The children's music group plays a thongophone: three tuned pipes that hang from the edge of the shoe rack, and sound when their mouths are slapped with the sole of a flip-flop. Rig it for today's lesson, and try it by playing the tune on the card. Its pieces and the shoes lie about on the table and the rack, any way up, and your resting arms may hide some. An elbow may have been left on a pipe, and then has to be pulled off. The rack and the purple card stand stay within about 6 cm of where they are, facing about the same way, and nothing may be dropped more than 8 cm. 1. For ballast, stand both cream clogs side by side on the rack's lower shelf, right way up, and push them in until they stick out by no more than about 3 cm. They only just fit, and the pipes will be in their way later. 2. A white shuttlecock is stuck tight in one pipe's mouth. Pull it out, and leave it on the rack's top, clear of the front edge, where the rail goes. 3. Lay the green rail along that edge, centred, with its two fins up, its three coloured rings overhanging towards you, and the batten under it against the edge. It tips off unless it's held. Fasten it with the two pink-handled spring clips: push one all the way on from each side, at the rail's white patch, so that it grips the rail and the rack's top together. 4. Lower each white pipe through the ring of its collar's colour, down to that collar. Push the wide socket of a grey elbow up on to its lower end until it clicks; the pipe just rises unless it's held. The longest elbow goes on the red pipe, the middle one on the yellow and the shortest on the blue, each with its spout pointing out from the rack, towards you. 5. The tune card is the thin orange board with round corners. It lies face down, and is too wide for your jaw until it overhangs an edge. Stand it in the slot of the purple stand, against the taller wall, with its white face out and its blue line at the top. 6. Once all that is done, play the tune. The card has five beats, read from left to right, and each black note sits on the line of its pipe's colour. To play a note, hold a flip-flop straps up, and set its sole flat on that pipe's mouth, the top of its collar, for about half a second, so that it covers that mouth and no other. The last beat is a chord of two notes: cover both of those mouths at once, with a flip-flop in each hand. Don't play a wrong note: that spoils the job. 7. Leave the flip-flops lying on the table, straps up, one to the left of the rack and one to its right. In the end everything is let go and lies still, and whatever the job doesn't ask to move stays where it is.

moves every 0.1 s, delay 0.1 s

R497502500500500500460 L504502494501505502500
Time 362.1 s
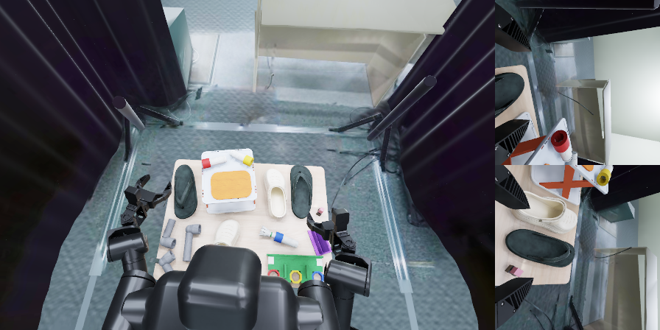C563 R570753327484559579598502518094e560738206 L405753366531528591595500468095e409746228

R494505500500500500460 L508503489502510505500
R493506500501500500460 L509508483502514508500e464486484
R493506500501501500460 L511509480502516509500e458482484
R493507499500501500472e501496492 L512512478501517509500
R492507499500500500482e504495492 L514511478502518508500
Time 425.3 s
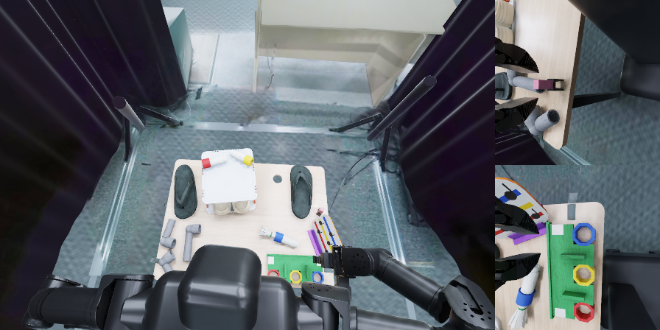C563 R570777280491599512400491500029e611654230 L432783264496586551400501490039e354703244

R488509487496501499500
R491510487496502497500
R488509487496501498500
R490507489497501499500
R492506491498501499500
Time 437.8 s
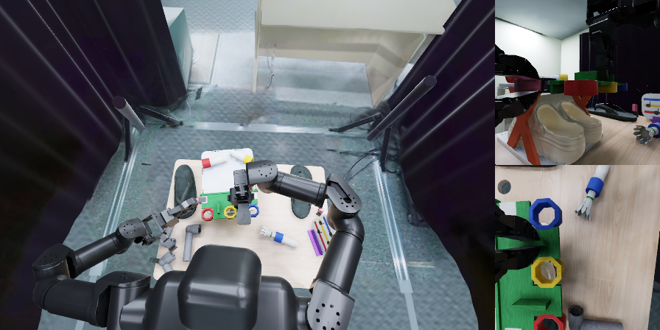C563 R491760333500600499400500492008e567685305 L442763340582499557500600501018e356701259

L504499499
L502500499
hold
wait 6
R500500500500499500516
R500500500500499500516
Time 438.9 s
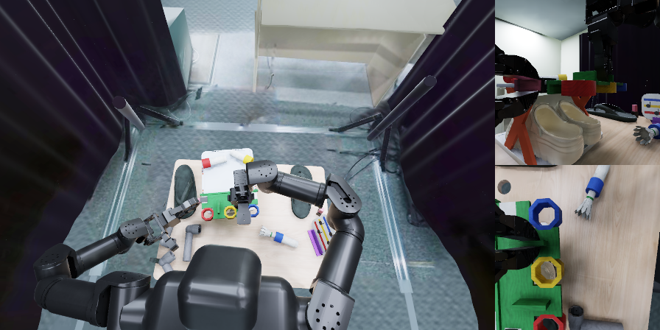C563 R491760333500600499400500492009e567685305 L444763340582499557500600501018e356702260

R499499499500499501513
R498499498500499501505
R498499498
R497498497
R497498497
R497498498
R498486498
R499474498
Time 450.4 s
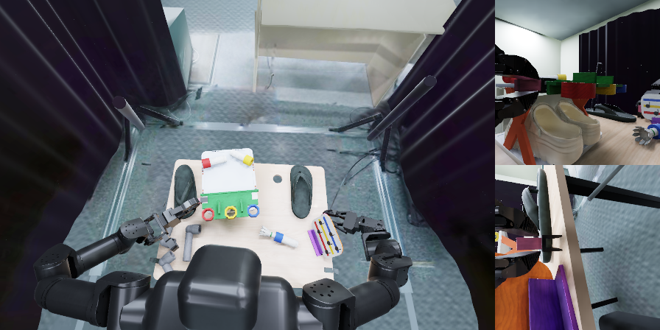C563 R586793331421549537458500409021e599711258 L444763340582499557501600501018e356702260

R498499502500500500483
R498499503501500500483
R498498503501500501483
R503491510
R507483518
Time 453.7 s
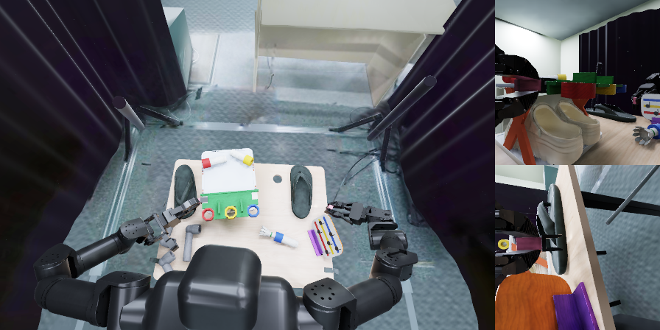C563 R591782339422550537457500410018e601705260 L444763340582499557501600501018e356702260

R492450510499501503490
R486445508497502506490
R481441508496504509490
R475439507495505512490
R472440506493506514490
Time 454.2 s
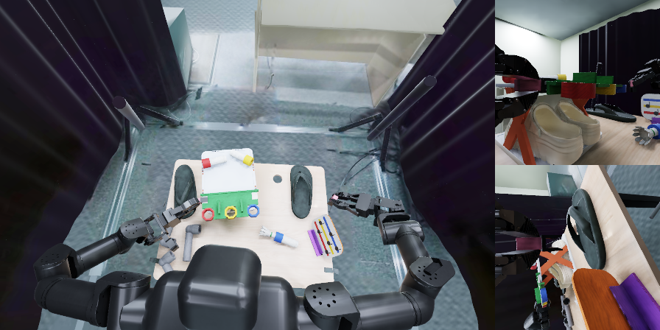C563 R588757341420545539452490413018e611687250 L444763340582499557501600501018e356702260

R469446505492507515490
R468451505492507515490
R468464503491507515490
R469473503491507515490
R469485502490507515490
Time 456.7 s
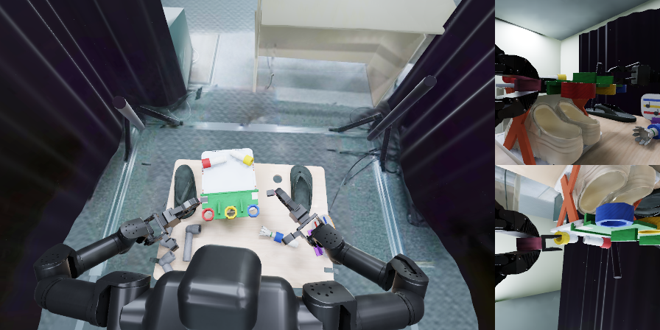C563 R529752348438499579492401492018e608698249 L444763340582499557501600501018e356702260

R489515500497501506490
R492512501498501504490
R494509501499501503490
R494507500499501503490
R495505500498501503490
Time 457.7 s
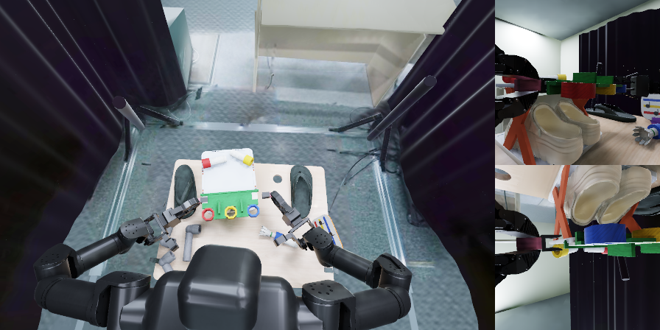C563 R525762348442498582500400498018e604706251 L444763340582499557501600501018e356702260

R496499500
R496498500
R497498500
R497498500
R497498500
R497498500
R497498500
R498498500
R498498500
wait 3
R496499500501500501490
R494499499
R493500499501501501490
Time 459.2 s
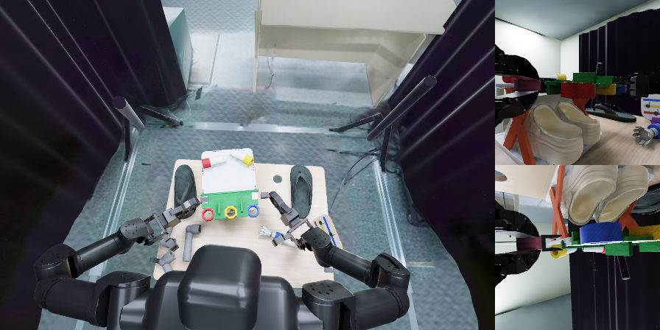C563 R523762348442498582502400498018e603707252 L444763340582499557501600501018e356702260

R493500498
R491500498
R491500498
R491500499
R491501498
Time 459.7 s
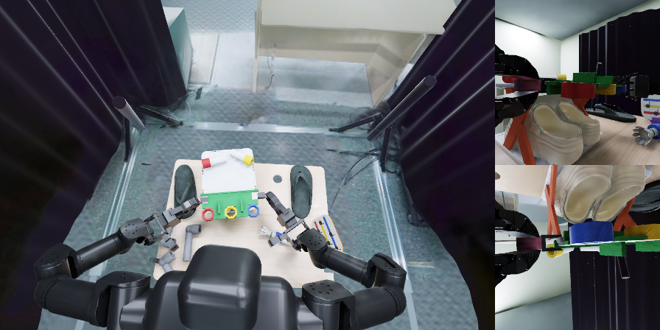C563 R519762348443497582502400498018e602710252 L444763340582499557501600501018e356702260

R491500499
R490499498
R490499499
R491499499
R492499498
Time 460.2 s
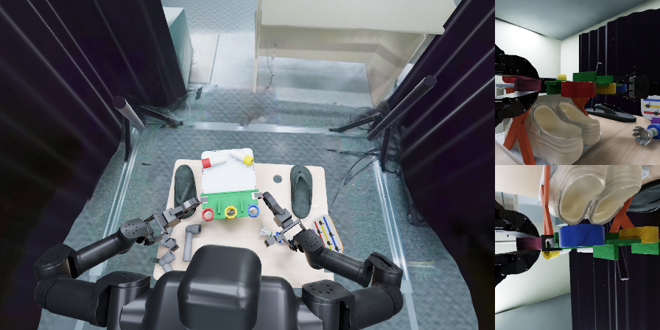C563 R516763348443497582502400498018e600711253 L444763340582499557501600501018e356702260

R492499498
R491499498
R492499498
R495499499
R496499499
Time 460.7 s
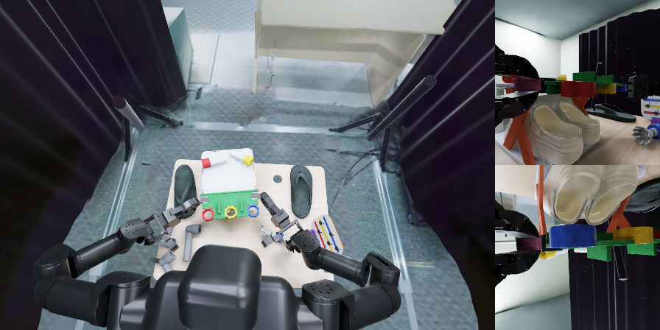C563 R513763348444497583502400498018e599713253 L444763340582499557501600501018e356702260

R496499499
R496499499
R496499499
R497499498
R497499498
R497499499
R497499499
R497499498
R497499498
R497499499
R497499499
R497499498501500501514 L500499500500500500514
R497499498501500501514 L500499500500500500514
R497499498500499501512 L500500500500500500512
R498499499500499500505 L499500501500500500506
L498500501
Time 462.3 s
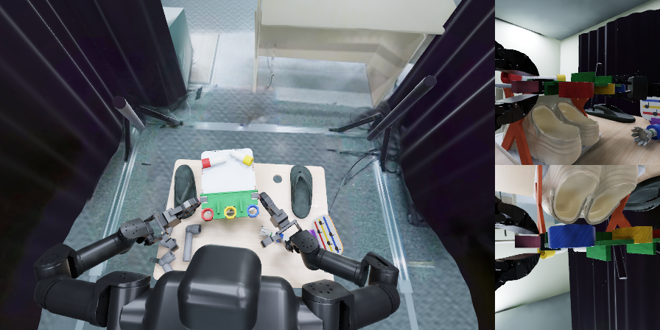C563 R512762347444496583503400497030e599713253 L444763340582499557501600501029e356702260

L498501502
L498501502
L498501502
R508500490 L489501497
R515501479 L481501491
R518505473495502500538 L477497488
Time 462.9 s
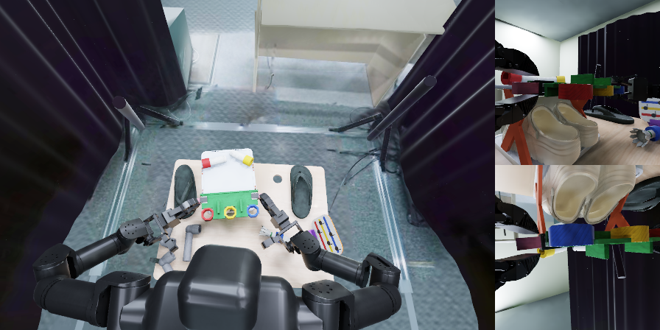C563 R514762345443496582503400496030e600712252 L443762339582498557502600501030e355701259

R516509473490505499538 L478491487
R513510478488506499529 L486477492
R509510482486507499511 L494468497
R507507488489506499500 L498470501
R506507486488506500500 L498484503
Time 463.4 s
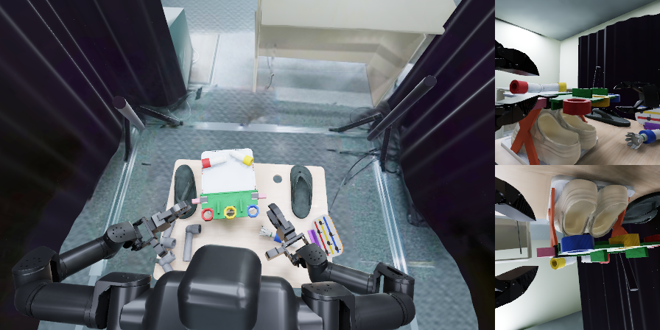C563 R520766334451512586501401514068e605705245 L436753334583499556501600500030e351690256

R510512483484508499500 L498496503
R510512481483508499500 L498500502
R509511481483508499500 L498500503
R510510482483509498500 L498500503
R509509483483509499500 L497500503
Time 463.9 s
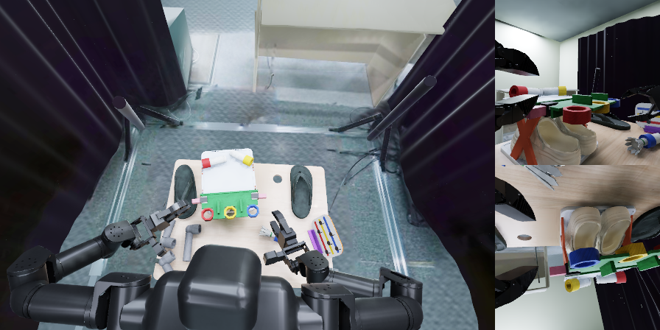C563 R525772326464538585503409542068e607701242 L436751334583499556501600501030e351688255

R507510484484508499500 L497500503
R508510485484508499500 L497500503
R507510486483509499500 L497500503
R505509488484509499500e495512501 L497500503
R503507489484508499500e493516503 L498500502
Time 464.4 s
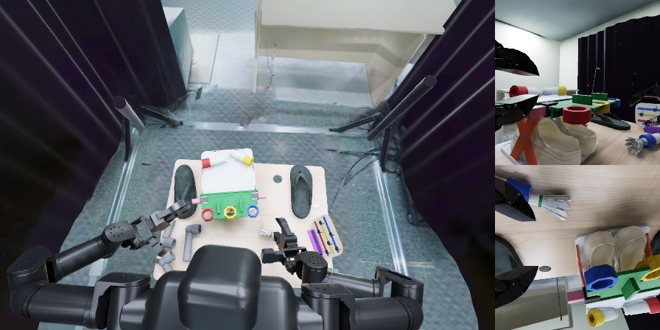C563 R530779318478564573509426567068e607702243 L436751334583499556501600501030e351688255

R504510488483509499500
R503508491484509499500
R502508493484509499500
R502508494485508499500
R502508494485508499500
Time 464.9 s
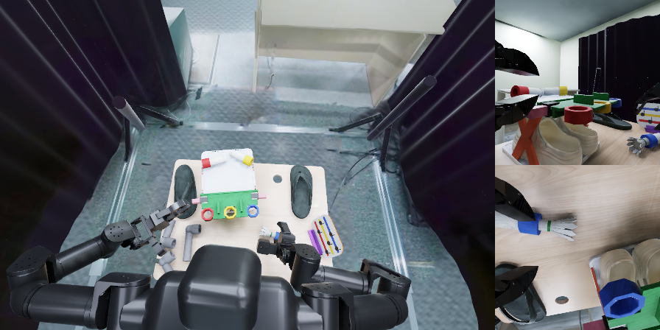C563 R531785311490585552519451585068e602711247 L436751334582499557501600501030e351688255

R504509495486507500500
R503504500493504501500
R505501503
R503500501
R502501499
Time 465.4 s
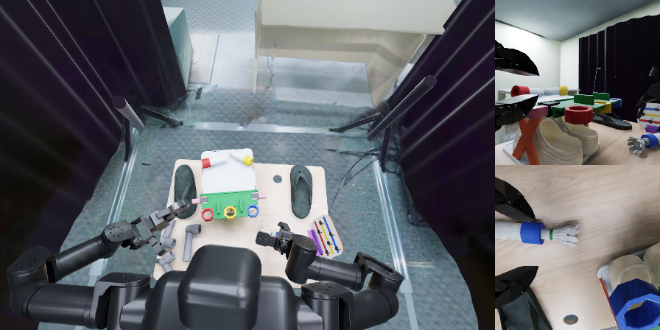C563 R532787309492592539525464590068e599715251 L436751334582499557501600501030e351688255

R502501499
R502501500
R502501500
R502501500
R502501500
R502501500
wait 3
R501503498498502499500
R502506496497503500500
R501504497497504497500
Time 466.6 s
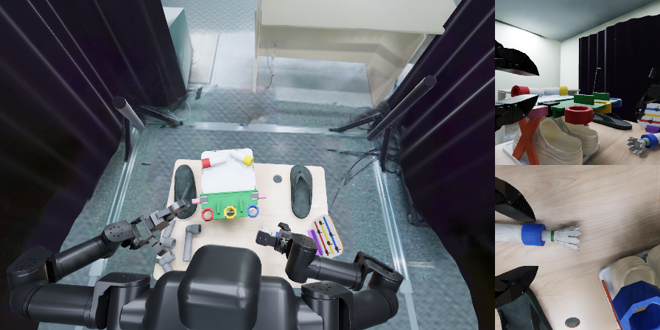C563 R532788308493592538527466590068e598715252 L436751334582499557501600501030e351688255

R501505495496505496500e496481550
R501507493494507494500e493478561
R503503497493509493500e489480562
R504501496492510493500e486485556
R504506501493509494500e488486545
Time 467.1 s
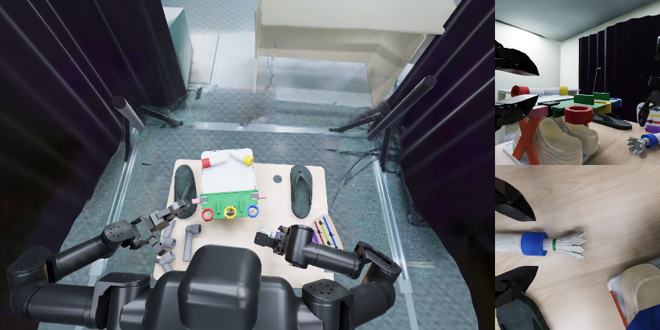C563 R533794305497595532530470591068e597713260 L436751334582499557501600501030e351688255

R504512507495507496500e491488535
R505516511498504497500e494489524
R504516508
R501516502
R500515503
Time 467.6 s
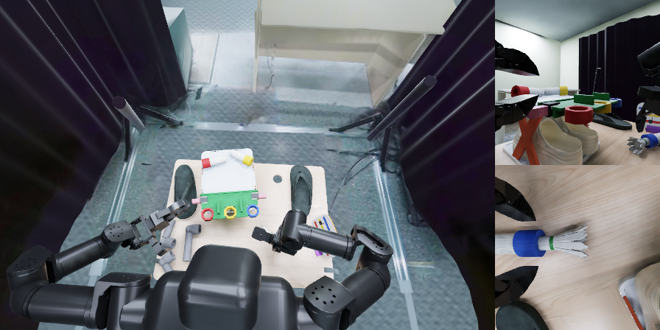C563 R534800308504596528535473590068e594709271 L436751334582499557501600501030e351688255

R500509501e499495506
R500503500e500494505
R501500501501500500460
R500501500500500500460
R500501499500500500460
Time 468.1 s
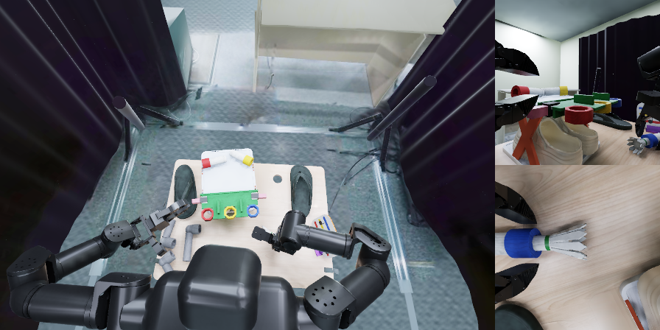C563 R534803308504596528535473590052e593708273 L436751334582499557501600501030e351688255

R500501499500500500460
R500500499500500500460
R500500499500500500460
R500490499
R500480499
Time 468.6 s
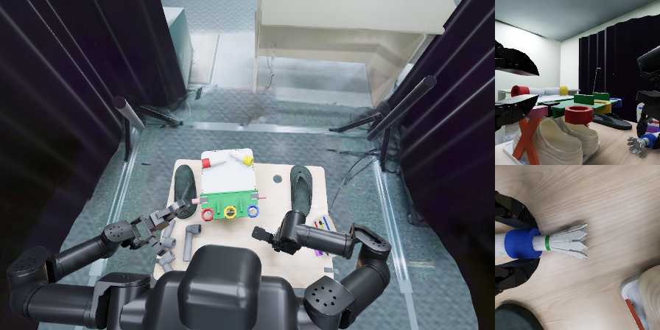C563 R534802308504596528535473590043e593708273 L436751334582499557501600501030e351688255

R499472501
R499470503e505481509
R500481503e504484508
R502493504
hold
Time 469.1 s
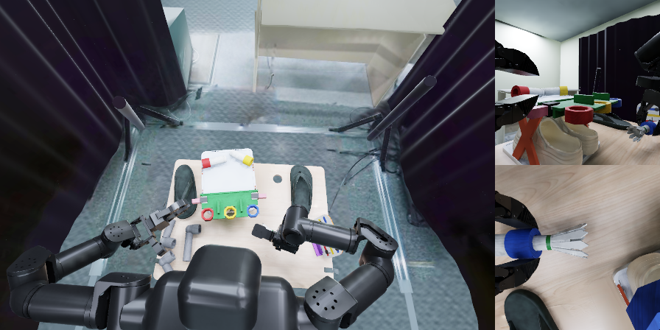C563 R534792308504596528535473590043e595703275 L436751334582499557501600501030e350687255

hold
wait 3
R499497500501502505490 L507488497495498498538
R498493501502505509490 L514475495491496497538
R498491499503506511490 L519468491488497495530
R497490500503506513490 L520468490487497495513
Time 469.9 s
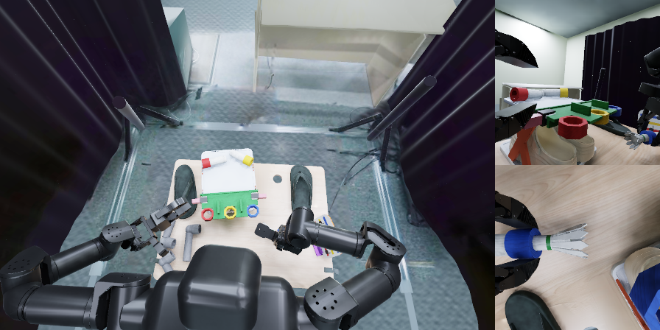C563 R533790309497595530541474587043e599700270 L439745333580502560504600492060e350682254

R499492498502505511490 L518473492490498496500
R499490499503506511490 L520474491489497495500
R496489499504507514490 L522474491486495494500
R499493499502505509490 L517480492491498496500
R499493497502505510490 L518484492490498495500
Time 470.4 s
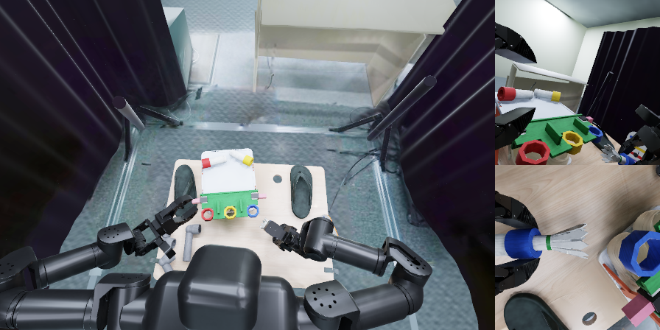C563 R532785309480591537555479581043e608692256 L448732330576509565514594470067e349672251

R496489499503506515490 L521485492485495494500
R500489497503508516490 L528485488484496493500
R498489497503508516490 L527489488484496493500
R497489497503508516490 L527492488483495493500
R496490498503508515490 L528492488484496493500
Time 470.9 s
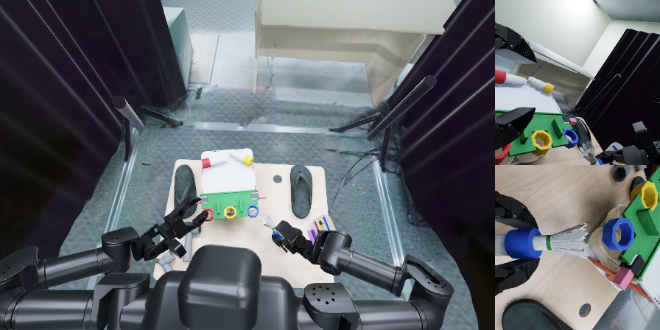C563 R530778309461580546569492572043e612683243 L459727326571520567527581447067e349671251

R494491498503508515490 L528492488484496493500
R491490498503508516490 L527493489484495493500
R489490499503509516490 L528491488484496493500
R487491499503508516490 L528491489485496493500
R484491499504508516490 L527490491485495493500
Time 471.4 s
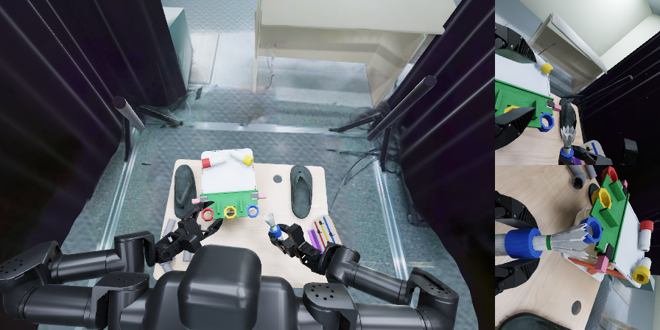C563 R524771310448563558579509561043e613681238 L471726320567534566542556428067e351684258

R482491499503508516490 L528490490485495492500
R480491499503508516490 L528492492486496493500
R480490500504508516490 L527498492485496493500
R479490499503508516490 L525505495485495493500
R479490499503508516490 L526512493484495493500
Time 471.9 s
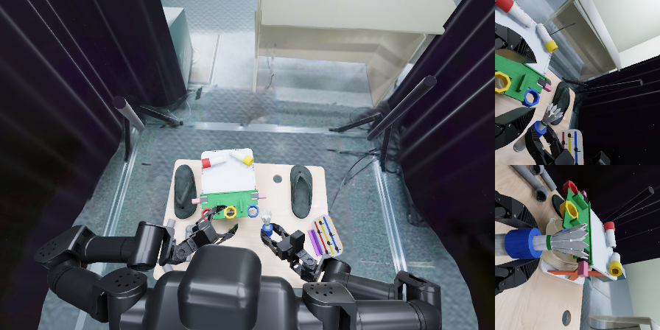C563 R514765311442541570581528551043e611690240 L485726314566544560554527420067e362703273

R479491500503507516490 L524520492484495494500e529538508
R482493499502506513490 L521523492486495494500e524534500
R487495500502505510490 L516520494489496496500
R490496500502503508490e492519497 L512517495491497497500
R492498500501503506490e493515496 L510514496493498497500
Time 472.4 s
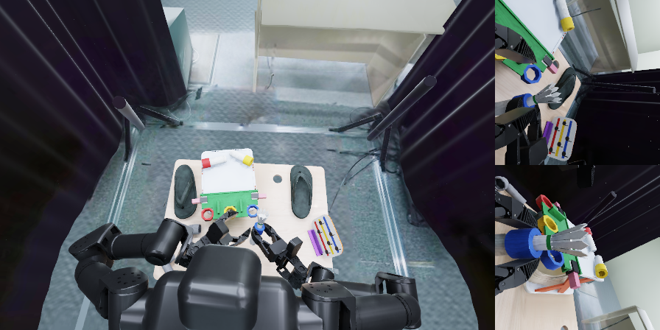C563 R506759311442523578578545544043e607703243 L495734311566551555562503422067e373718277

R494497500501503505490 L508514497494498498500
R495497501501502504490 L507511497495499498500
R496498501501501503490 L506508498496499499500
R497498501501501503490 L505507499497499499500
R497498501501502502490 L505507499497499499500
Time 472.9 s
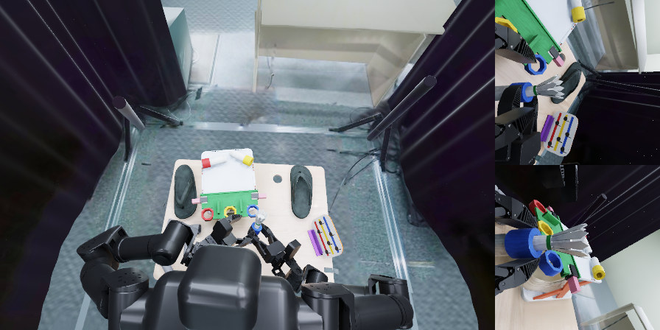C563 R503758311444518581576550542043e604708242 L498739309567553552564494423067e376722276

R497498501501502502490 L504507499497499499500
R496498501501501503490 L504506499497499499500
R497499501 L503505499497499499500
L502503500
L501502500
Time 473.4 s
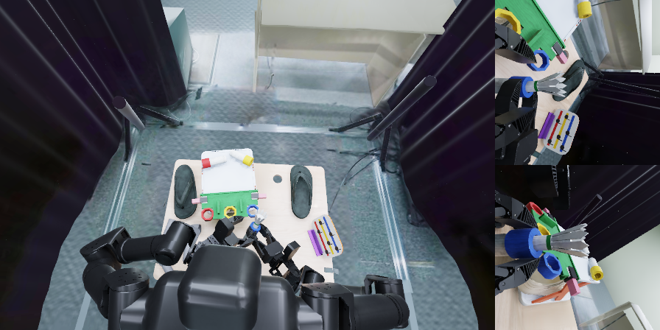C563 R501757311445515582575552541043e602711242 L500742309567555550565490424067e377724275

hold
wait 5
L508505505
L514510509500499499500
L513510508
L510508505
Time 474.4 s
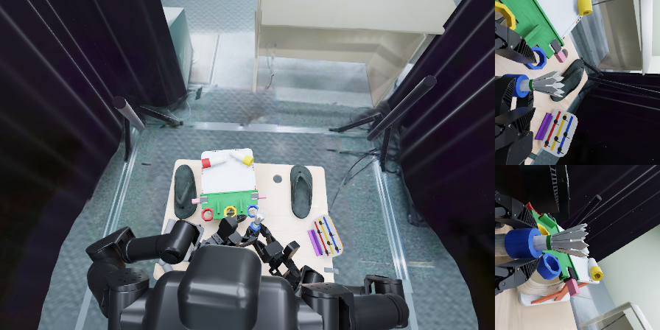C563 R501757312445515582575552541043e602711242 L503744311567554551565489425067e380726275

L509507505500500499500
L507506506
L504505504
L504503503
L505503503
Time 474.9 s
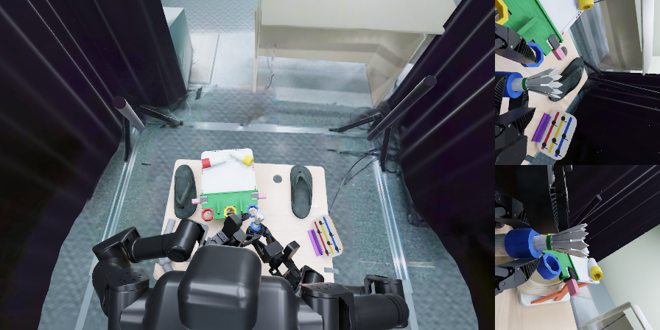C563 R501757312445515582575552541043e602711242 L507747313568554551565488425067e384728276

L505503504
L505504504
L504503504
L502502502
hold
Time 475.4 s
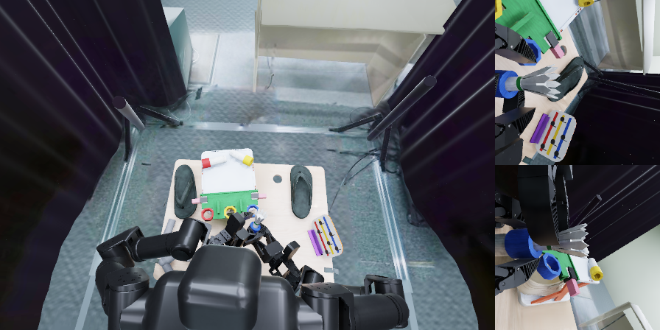C563 R501757312445515582575552541043e602711242 L509749315568554550565488425067e386730277

L500500501501500500460
L500500501501500500460
L500500500500500500460
L500500500500500500460
L500500500500500500466
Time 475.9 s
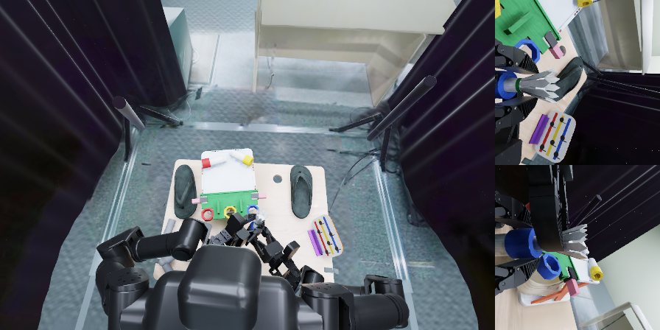C563 R501757312445515582575552541043e602711242 L509749315568553551565489425035e386730277

L500500500500500500466
L500500500500500500466
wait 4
L502495502
L504489505
L506485507
L506483508
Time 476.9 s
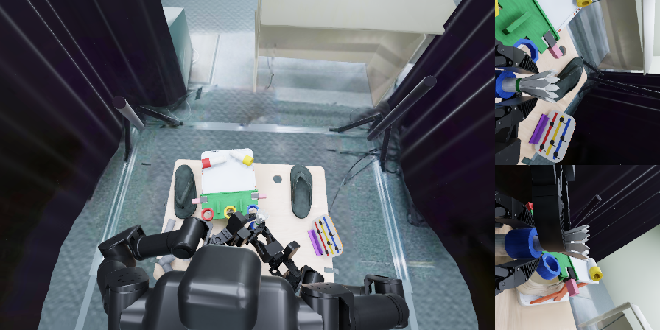C563 R501757312445514582575552541043e602711242 L510747316568554551565489425035e388729278

L506485508
L505485508
L505485508
L505485508
L503491506
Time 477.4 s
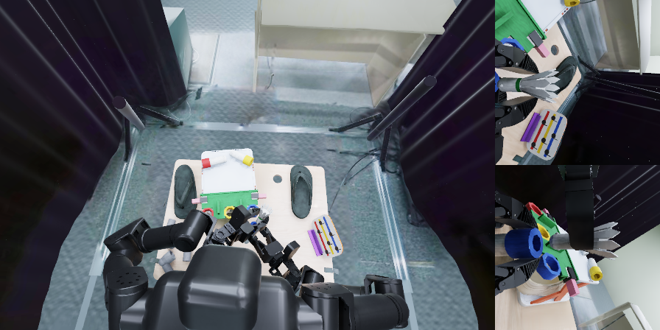C563 R501757312445514582575552541043e602711242 L513740319568553550565488425034e392729284

L501496503
hold
hold
L494502506500504505490
L488504512500508509490
L482503523501510511490
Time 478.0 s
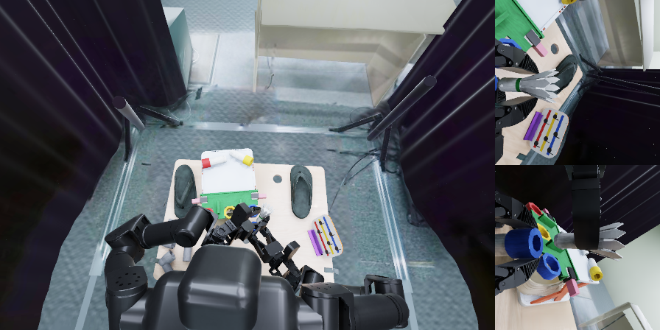C563 R501757312445514582575552541043e602711242 L513740320568557547562490422034e393726288

L479505525501512513490
R500499500 L477504528501513514490
R500498500 L478504528501513515490
R500492502504499498490 L478504530501512515490
R500486504506498496490 L479504529501512514490
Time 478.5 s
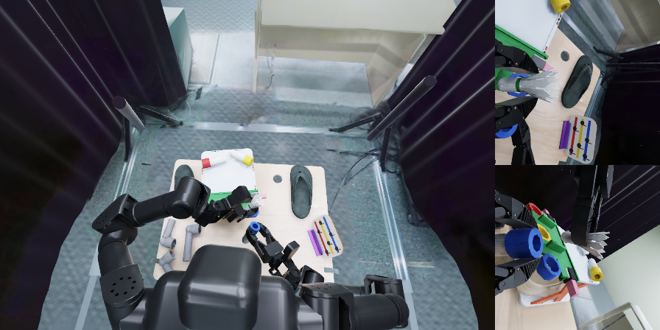C563 R501757311444514582575552542043e603711242 L502743330562573530542502409034e390710300

R501479507508497494490 L479504531501513514490
R501475508510496494490 L479505531500513514490
R500473508510496494490 L480505532501512514490e502451519
R499473508510496493490 L480506532501513515490e502446517
R500481506507498496490 L484503524501508510490
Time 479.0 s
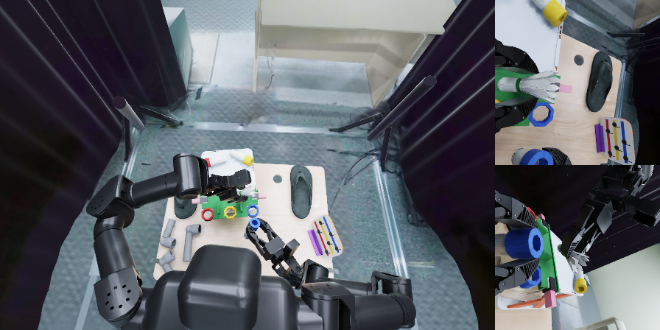C563 R501747314440509580576537553043e605706243 L493747344548587515517508402034e393693309

R501482506507498496490 L485502523501507509490
R500479506509497495490 L484506526500510511490
R500481506507498496490 L487504524501507509490
R500484508507497496490 L486504524501508509490
R500483511509496494490 L484505528500511511490
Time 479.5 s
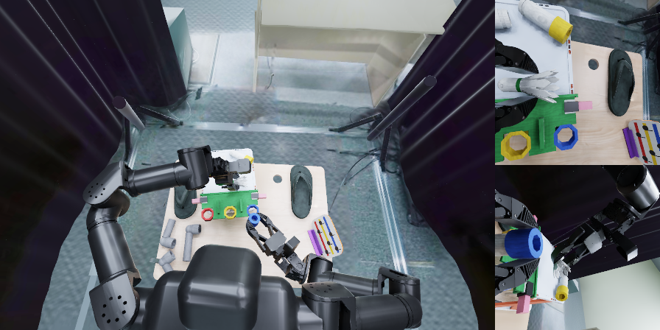C563 R500739316437504577576524560043e607701244 L485749355534593509499510400034e396677313

R501485510507498495490 L485503525501507510490
R500489514507498496490 L488508521501505508490
R500491519509496495490 L490513518500507507490
R501493516507498496490 L491511513500504505490
R502498515505499497490 L496509506
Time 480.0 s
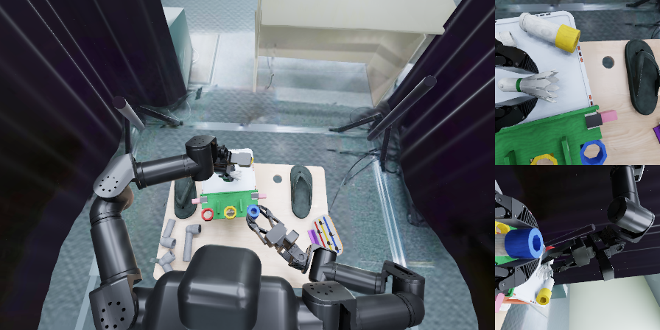C563 R500734322433500574574510567043e608699246 L479753365521598505484508402034e402671316

R500501515504498497490 L500509502
R502501516504499497490 L500510500
R501500513504499498490e498506501 L500509500
R501500511503499498490e498506500 L500507500
R502501509502500499490 L500506500
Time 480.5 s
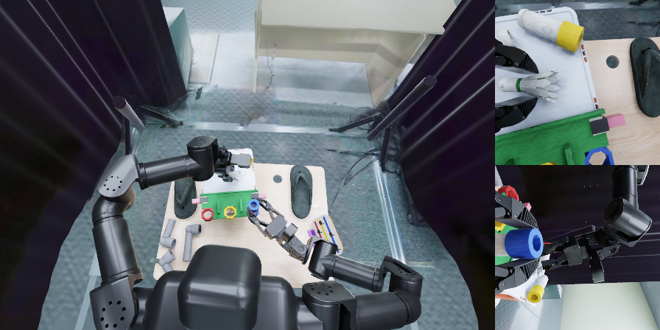C563 R500735329431499572572503569043e607700248 L479757366520598505484508402034e404672316

R501500506502500499490 L500504500
R500499503 L500505500
R500498502 L500506500
R500498501 L500507500
R500498501 L500504500
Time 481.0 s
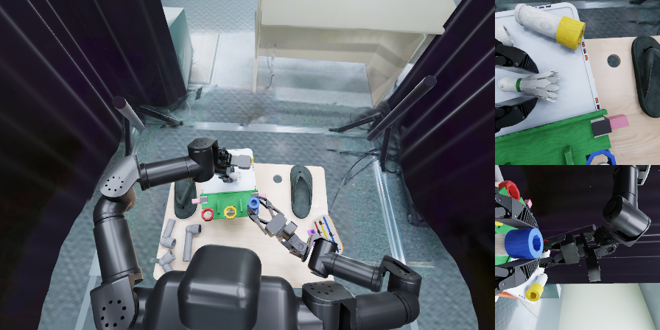C563 R500736330431499572572501569043e607701248 L479760366520598505484508402034e404674316

R500498501 L500502500
R501498501 L500501500500500500522
R501498501 L500501500500500500522
L500501500500500500520
L500500501500500500510
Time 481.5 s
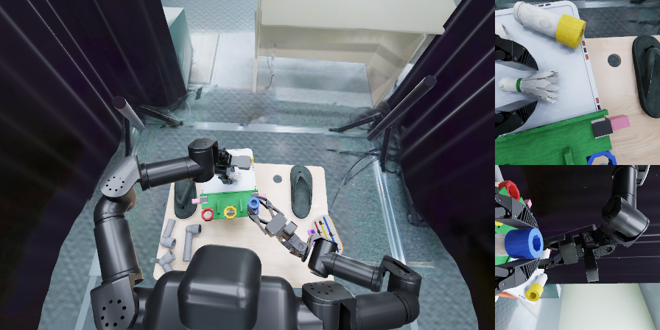C563 R500736330431498572572501569043e607701248 L479761366520598505484508402049e404674316

hold
hold
hold
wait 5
L498488499
L495477498
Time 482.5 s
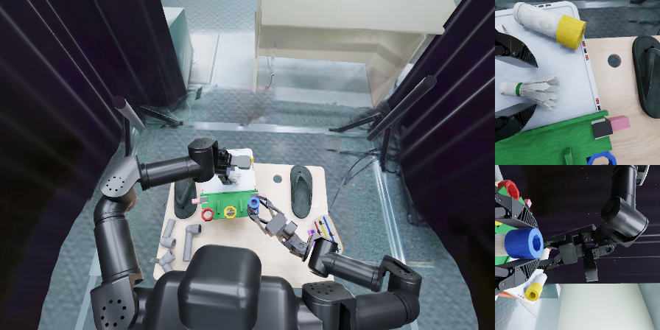C563 R500735330431498572572500569043e607701248 L479760366520598505484508402055e403674316

L489471493501498500506
L485472487501497500506
L482483479501494501500
L479492474502492502500
L478498469502492503500
